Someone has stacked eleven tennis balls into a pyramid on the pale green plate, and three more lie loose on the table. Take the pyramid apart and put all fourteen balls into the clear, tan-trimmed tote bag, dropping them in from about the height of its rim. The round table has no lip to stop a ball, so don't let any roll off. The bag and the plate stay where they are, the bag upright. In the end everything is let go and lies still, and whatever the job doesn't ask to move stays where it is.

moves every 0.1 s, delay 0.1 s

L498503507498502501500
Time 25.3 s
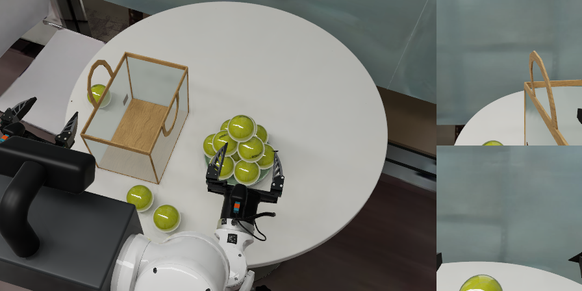C557 R519731397519484597598498480108e470730265 L408734427538503592592501462108e380727288

L495507514495503503500
L492513521494505505494
L491518523493506506494
L491522524492506507493
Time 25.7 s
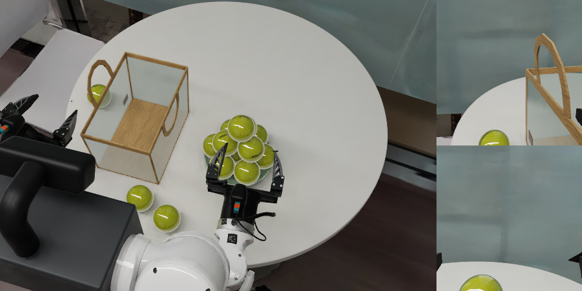C557 R519731397519484597598498480108e470730265 L406739432543512590590501457104e375731295

L493522523492507506500
L495523523491507506495
L496524524491506506500
L500523524492507506495
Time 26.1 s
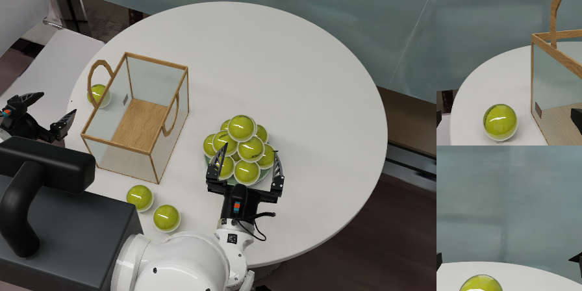C557 R519731397519484597598498480108e470730265 L403750441549528583586503449097e366735309

L502524524492507506500
L502523524492507507495
L503524524491507507500
L504521522492506506500
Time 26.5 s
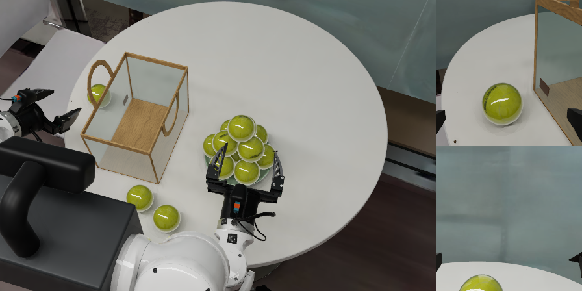C557 R519731397519484597598498480108e470730265 L404760451553542573580502440091e360736324

L504517519493505505500
L504515515494504504500
L502508509497503502500
L502507506498502502500
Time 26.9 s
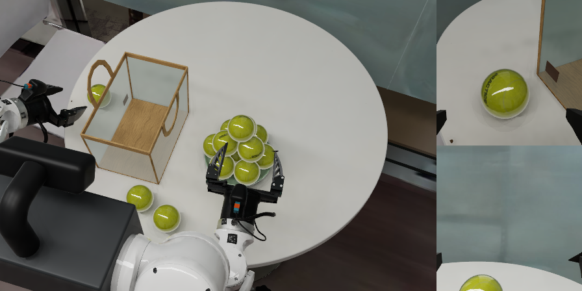C557 R519731397519484597598498480108e470730265 L405767457555552565576501435091e357735337

L502508507498502502500
L503507507497502502500
L502506506497502502500
L502505506498502501500
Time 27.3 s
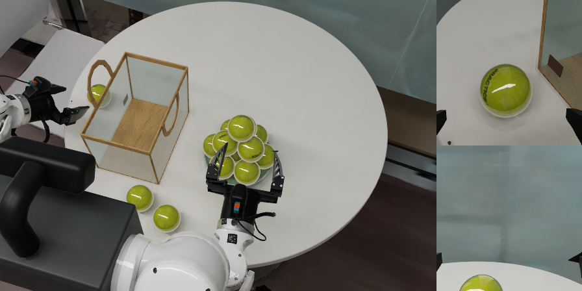C557 R519731397519484597598498480108e470730265 L406770460555556562574501433091e357735342

L501505505498502501500
L501505505498502502500
L501504505
L501502503
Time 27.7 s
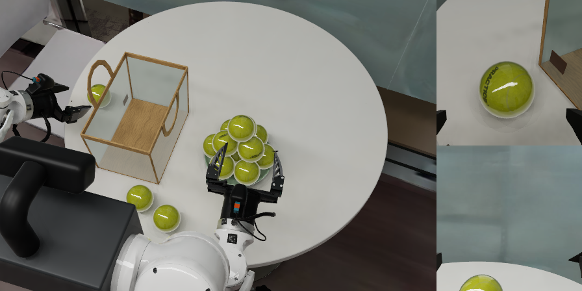C557 R519731397519484597598498480108e470730265 L407772462556558559573500431091e356734346

hold
hold
hold
L509510508
L517519516
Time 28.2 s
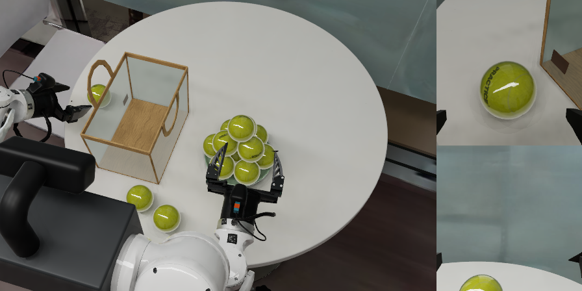C557 R519731397519484597598498480108e470730265 L407773463556559559573500431091e357734347

L515515512
L514514513
L517518519
L518517516
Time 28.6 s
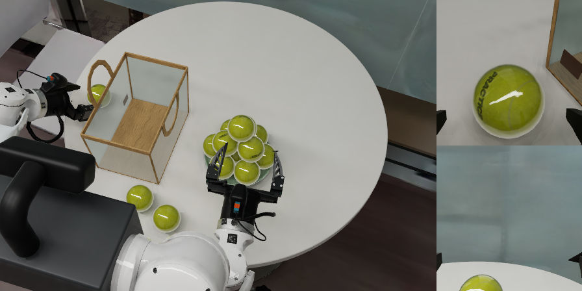C557 R519731397519484597598498480108e470730265 L413779469556559559572501431091e362735353

L514512512
L510511510
L507506506499500500460
L503502502499500500460
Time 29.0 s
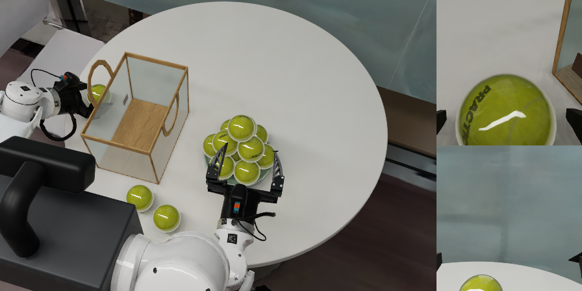C557 R519731397519484597598498480108e470730265 L418784474556559559572500431084e367735359

L501500501500500500460
L500501500500500500460
L500500500500500500460
L500500499500500500460
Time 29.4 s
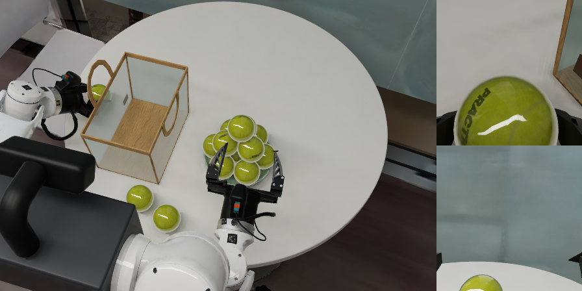C557 R519731397519484597598498480108e470730265 L418784474556559558572500431064e368735360

L500491499
L500482500
L500472501
L499467501
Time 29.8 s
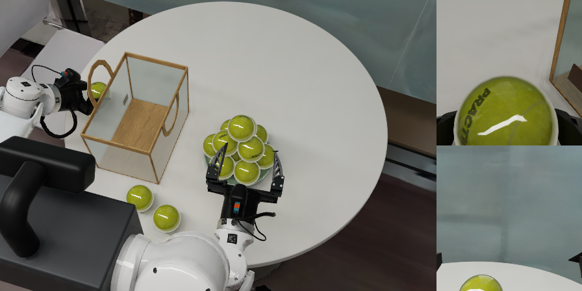C557 R519731397519484597598498480108e470730265 L418780474555560558572500431064e367735359

L499478501
L499491501
hold
hold
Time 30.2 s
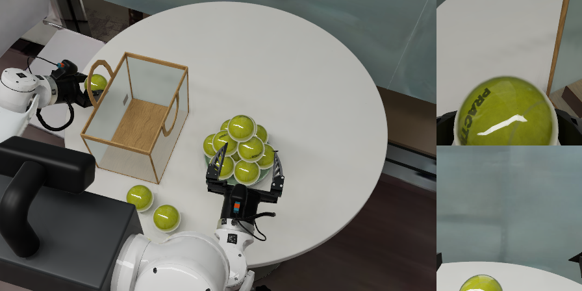C557 R519731397519484597598498480108e470730265 L418773474556559558572500431064e365734360

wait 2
L496486501499501501490
L493473502499502501490
L492453506500503502490
L492444505499504503490
L495437506500504504490
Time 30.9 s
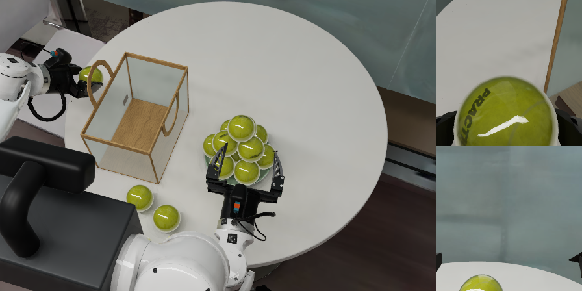C557 R519731397519484597598498480108e470730265 L416762474556562554570499429064e361730363

L498439504499504504490
L503439501499505504490
L504439500499505504490
L510440498499504504490
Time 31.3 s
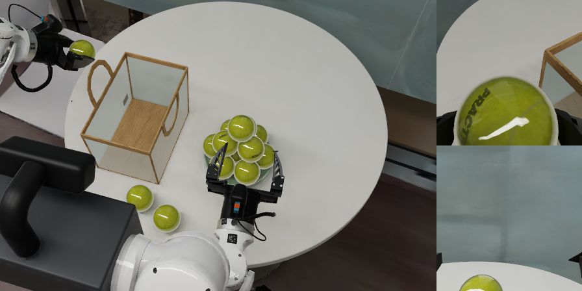C557 R519731397519484597598498480108e470730265 L416738474556567548565500424064e355719373

L514442497499504504490
L516450491497503507490e460403523
L518449488497502507490e474404520
L520466487497501507490e489427515
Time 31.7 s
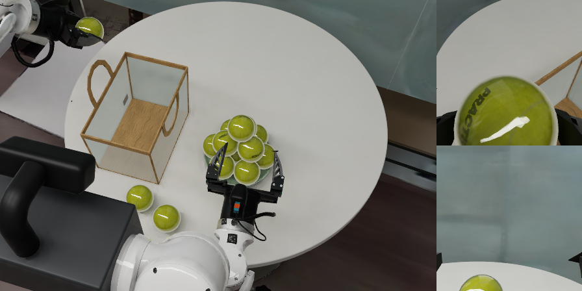C557 R519731397519484597598498480108e470730265 L426718472558569543559500419064e346697382

L522481488498501506490e500451512
L525498489499502504490
L528509489499502503490
L530516488498503502490
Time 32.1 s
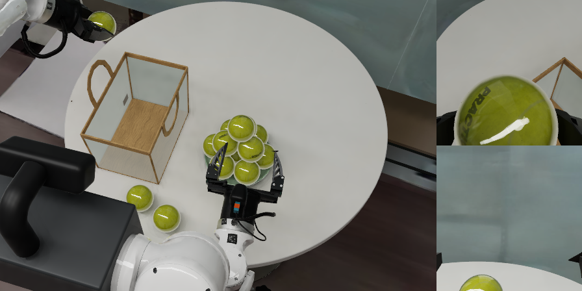C557 R519731397519484597598498480108e470730265 L435713467555574540558501419064e345680387

L529518489499504502490
L526523489499503502490
L525525489498503502490e512497509
L524527490498503502490e512493509
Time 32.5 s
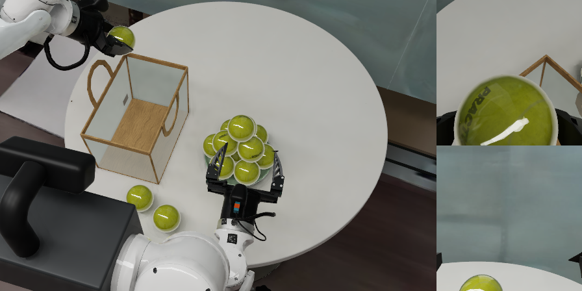C557 R519731397519484597598498480108e470730265 L446721463554576536555501416064e350682391

L520526493499503503490
L520528492499503503490
L520528493499502502490
L519529493498502502490
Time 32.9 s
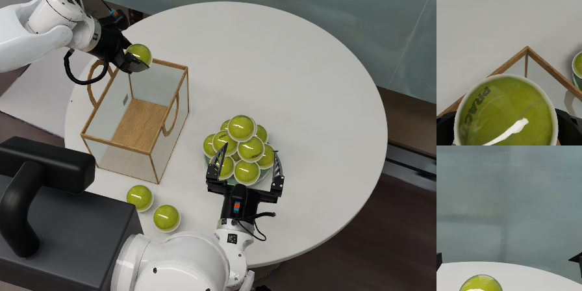C557 R519731397519484597598498480108e470730265 L455731459553578532551500414064e355681394

L518529493498503502490e515497509
L514523495499502502490e512493507
L508516497
L505507500500501501524
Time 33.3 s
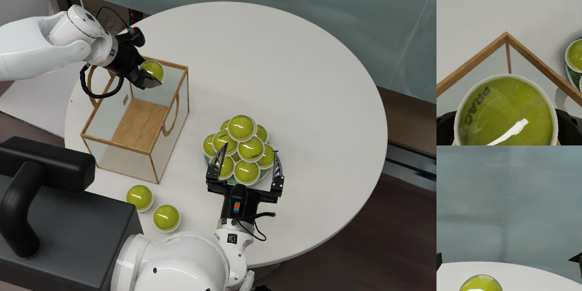C557 R519731397519484597598498480108e470730265 L461742457552580529549500413064e360682397

L502504500500501501524
L500499502501500500520
L500496502e500486502
L492487501e494480499
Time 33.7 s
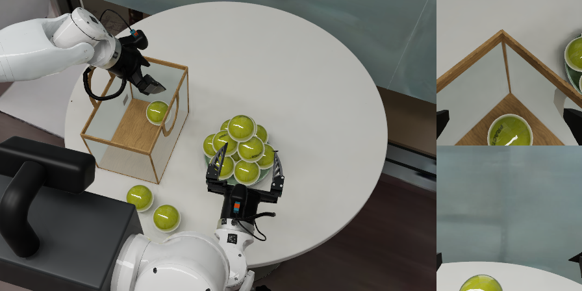C557 R519731397519484597598498480108e470730265 L462743456552581528548499412087e361681397

L483480502
L470474502
L460472501
L471481504
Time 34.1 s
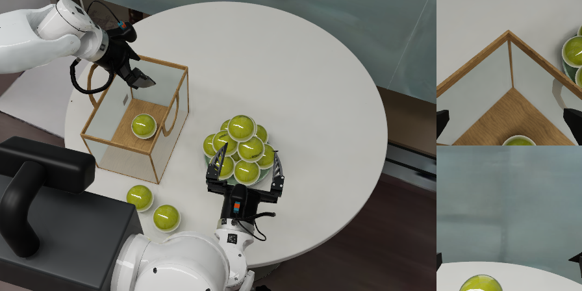C557 R519731397519484597598498480108e470730265 L454735455552581528548499412087e356675395

L489493504
hold
hold
hold
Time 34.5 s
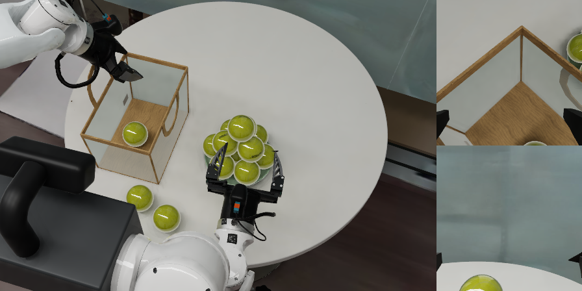C557 R519731397519484597598498480108e470730265 L449732456552580529549500413087e351673393

hold
hold
hold
hold
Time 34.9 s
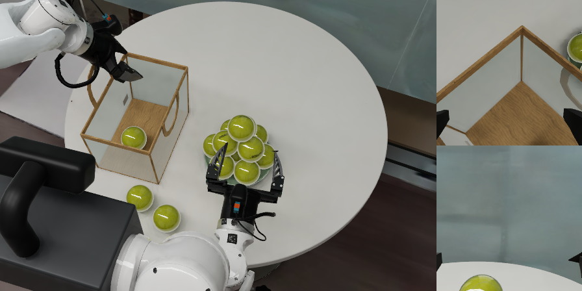C557 R519731397519484597598498480108e470730265 L449732456552580529548500413087e351673393

hold
hold
R500502503496499500494 L497497503
R499504506492497500494 L493494507500500501500
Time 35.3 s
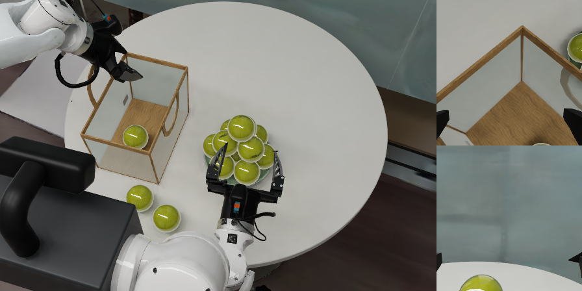C557 R519731398519485597598498480107e470730265 L449732456552580529548500412087e351673392

R499502509488495500493 L488491511
R499503511485494500500 L487490512
R499501512485494500495 L483486514e498483498
R500502512485494500500 L480483516e498481497
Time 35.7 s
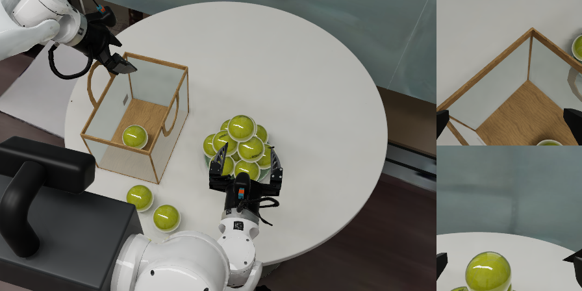C557 R518735401512506599599496488099e476732265 L445728460552581528548500412087e351671392

R500501512485494499495 L478481518
R500501512485494499500 L479484518
R499501513485494500495 L480485517
R500501513485494500500 L481486516
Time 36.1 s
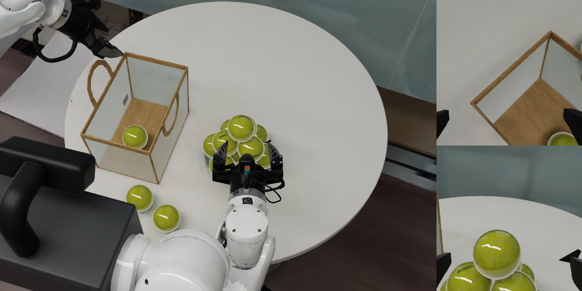C557 R517738406503530595600496498093e488737272 L437721466552581528548500412087e350665391

R500501513485494499500 L482489515
R499502514485494499500 L483493514e502489499
R499503513487494500500 L485496513e502489500
R501504510489495500500 L487497510
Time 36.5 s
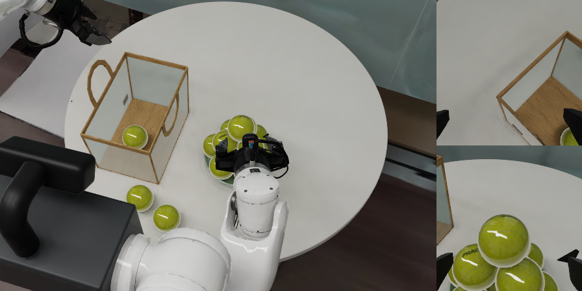C557 R517740410496551586600496507091e505740283 L430717472552581529548500412087e350662390

R501501506493498500500 L493499506
R501503503491499498500e583453502 L495499505
R499503501493498499500e557464505 L497500503
R501505502493498498500e540472510 L496500504
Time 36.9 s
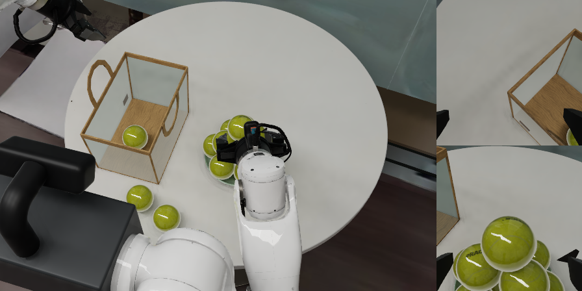C557 R516740413492558581599499511091e529731286 L427717474551581529548500412087e350661390

R501505503493498499500 L495500504
R500503504493498499500 L494499505e503493501
R502503505494498499500e526476515 L494499506e504492501
R502503505494497499500 L494499505
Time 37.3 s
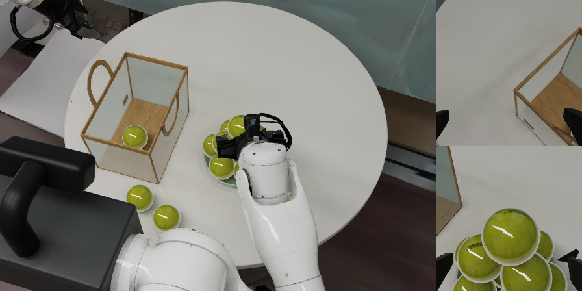C557 R516742414490566575599500514091e541722291 L425717476551581529548501412087e351660391

R502503504495498500500 L496500504
R501501502 L498500502
Re505493500
Re504495499
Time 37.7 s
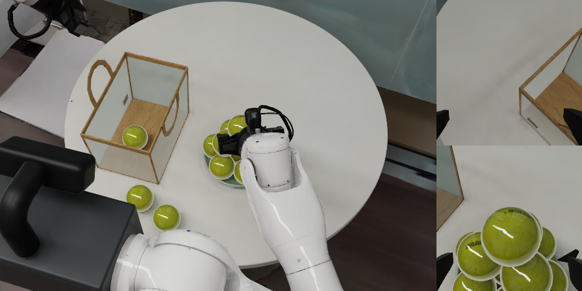C557 R516743415488570571599500516091e546716295 L424717477551581529549500413087e351659391

hold
hold
hold
hold
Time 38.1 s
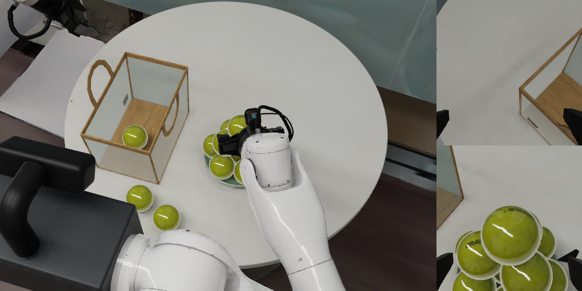C557 R517743415488570571599500516091e547716295 L424717477551581529548500413087e351659391

R501510509501500499500
R501521519
R498527523
R496526525e503500524
R496517516e507492516
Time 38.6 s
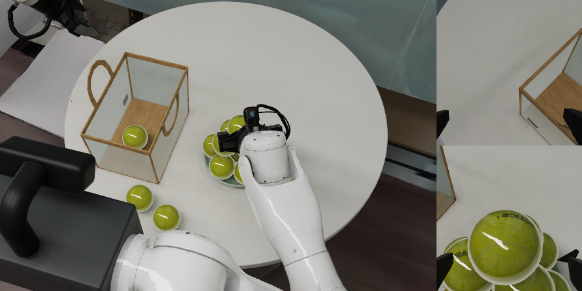C557 R516751422489569572599499516091e546717300 L424717477551581529548500413087e351659391

R500512510
R499510511
R499507507500501500460
R499503502500501501460e503495503
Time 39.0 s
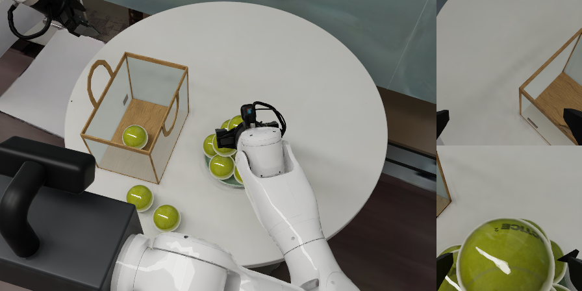C557 R516756427489569571599499516084e547717305 L424717477551581529548500413087e351659391

R500500500500500501460e505493501
R501501499500500499460
R501501500500500499460
R500501500500500500460
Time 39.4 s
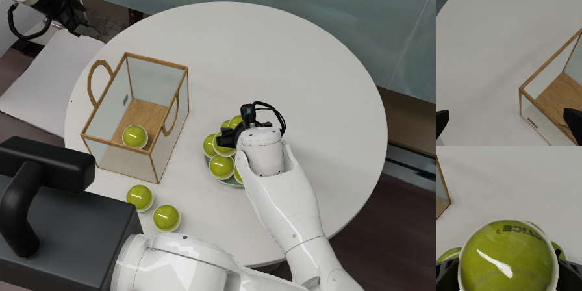C557 R516756428489569572599499516064e548716306 L424717477551581529548500413087e351659391

R499492499
R500483499
R501471501
R501464502e511482507
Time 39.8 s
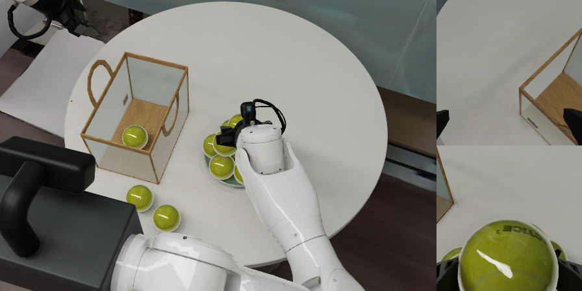C557 R515752427489570571599500516064e549715306 L424717477551581529548500413087e351659391

R500475503e510483505
R502490502
hold
hold
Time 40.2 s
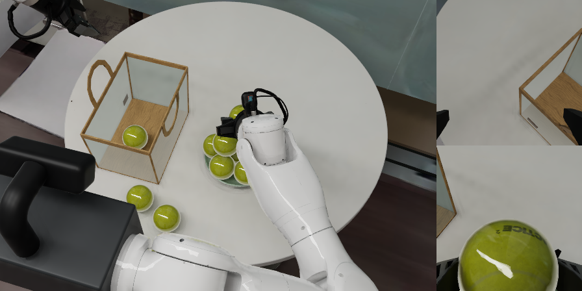C557 R516745427489569571599500516064e551711308 L424717477551581529548500413087e351659391

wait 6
R488492504499497499490
R477484509498494499490
R469479513498492499490
R470480513498492499490e505483532
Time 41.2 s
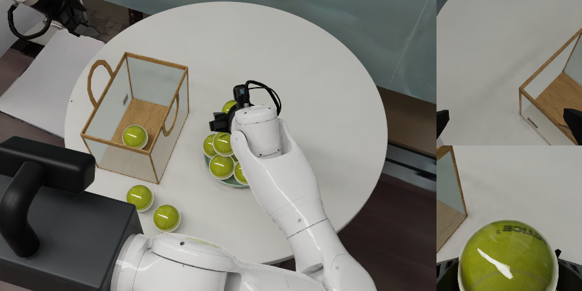C557 R509741429486571569598499521064e550711313 L424717477551581529548500413087e351659391

R471482513498493499490
R473484513498493498490
R470487513498492498490e502476533
R470488514498493498490
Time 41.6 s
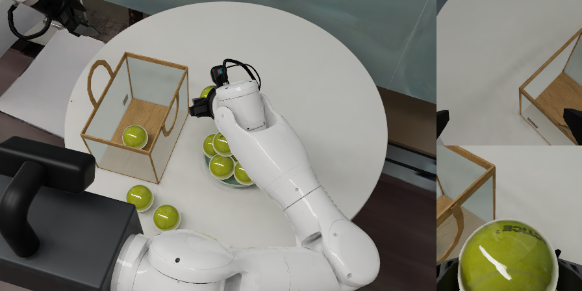C557 R497734434479573565595499532064e551705326 L424717477551581529548500413087e351659391

R469491514498493498490
R468493514498492498490
R468498514498493498490
R468500514498493499490
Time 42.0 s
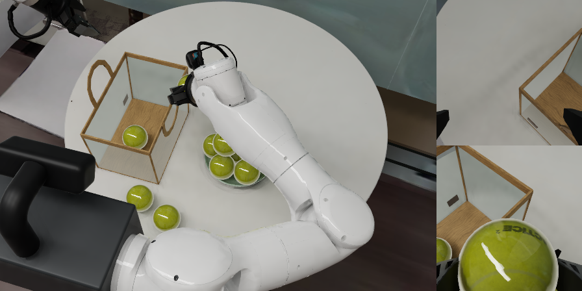C557 R484731439474576560591498542064e549697339 L424717477551581529548500413087e351659391

R467506513497493499490e487486529
R470508513497493498490e485485528
R470513512497493498490
R472516513498493498490
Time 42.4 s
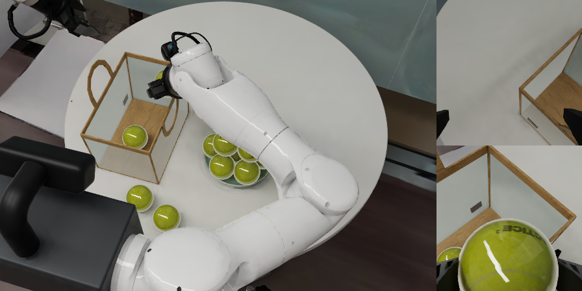C557 R470733444469578554586499551064e543693350 L424717477551581529548500413087e351659391

R474520511497493499490
R476522510497493499490e484486520
R483518509498495499490e489482517
R490514507499497497490
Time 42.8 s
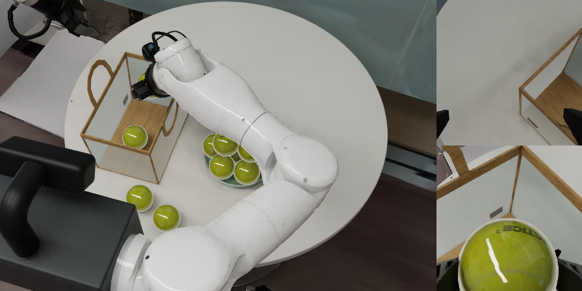C557 R459741448464580548580501560064e537691358 L424717477551581529548500413087e351659391

R496508504500499498525
R497504501500499500525
R500499501500500500521e501482503
R501497501e502476503
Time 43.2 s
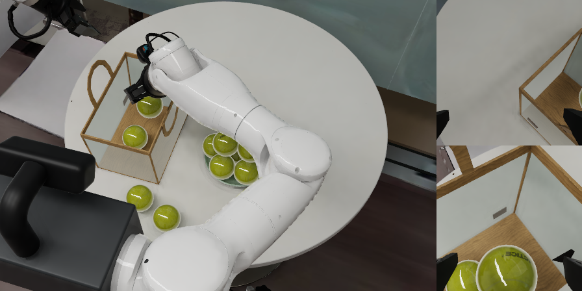C557 R456743449463581546579500562086e535688360 L424717477551581529548500413087e351659391

R510488499
R514483494
R524477489
R531474484e524473478
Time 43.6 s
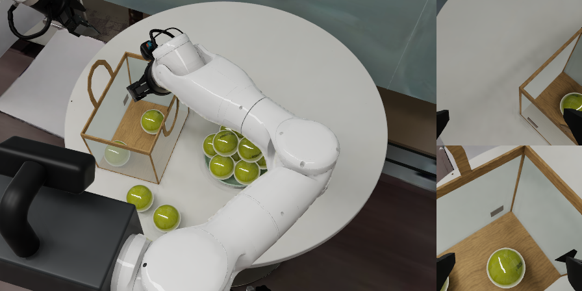C557 R461738447464581546579500561088e538680359 L424717477551581529548500413087e351659391

R521483490e515478485
R508495497
R499502499
hold
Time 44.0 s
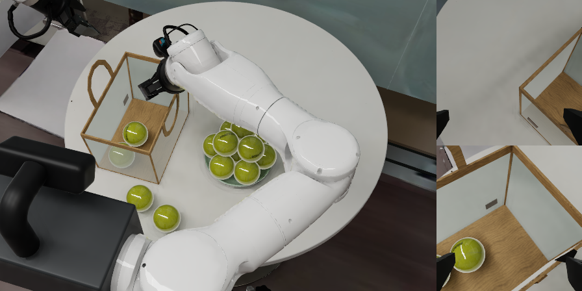C557 R467733444464581547579499561088e543674354 L424717477551581529548500413087e351659391

hold
hold
hold
R509503501e503498496
